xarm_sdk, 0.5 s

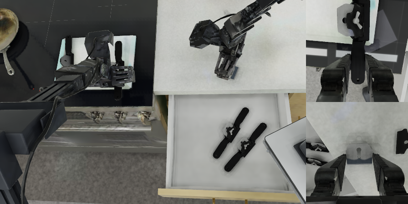R 328 -271 31, -1 0 -100, 63 -78 0, 44. L 435 62 69, 25 -11 -96, -38 -93 0, 23. Camera 2 3 850, 39 -2 -92, -42 -90 -16
right.set_servo_cartesian([328.1, -270.8, 30.9, -179.8, 0.5, 39.2])
right.set_gripper_position(571)
left.set_servo_cartesian([435.1, 61.6, 68.9, 179.8, -15.9, -22.0])
left.set_gripper_position(304)

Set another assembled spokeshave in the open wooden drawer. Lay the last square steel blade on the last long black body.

right.set_gripper_position(519)
left.set_servo_cartesian([363.7, 59.0, 69.6, 180.0, -16.0, -23.9])
left.set_gripper_position(152)
